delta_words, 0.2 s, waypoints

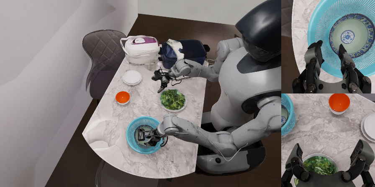R 101 970 760, -77 60 -23, -29 -1 96, 121. L 45 1031 366, -47 88 -6, -2 5 100, 36. Camera 1158, 0 81 58, 100 0 0

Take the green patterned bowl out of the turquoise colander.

L left 5 down 2 away 6 tipnear 1 cw 2 tipright 1 open 1
